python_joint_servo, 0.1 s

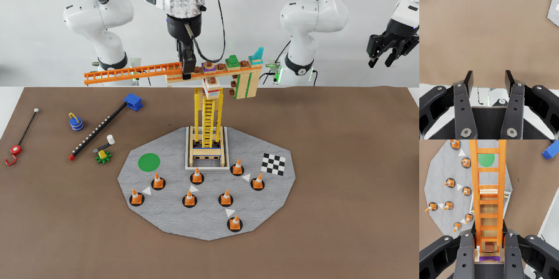R joints 21 3 15 -85 -2 88 115, 464 -74 377, 0 -1 -100, -98 -21 0, 32. L joints -9 -37 16 -132 8 97 2, 354 505 316, 0 0 -100, 7 -100 0, 50. Camera 1055 -45 890, -59 4 -81, 3 100 3
right.servo_j([0.358, 0.055, 0.267, -1.483, -0.035, 1.540, 2.010])
right.gripper.move(0.032)
left.servo_j([-0.150, -0.649, 0.272, -2.304, 0.144, 1.687, 0.033])
left.gripper.move(0.050)

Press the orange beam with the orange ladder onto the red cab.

right.servo_j([0.358, 0.066, 0.268, -1.471, -0.025, 1.542, 2.014])
right.gripper.move(0.000)
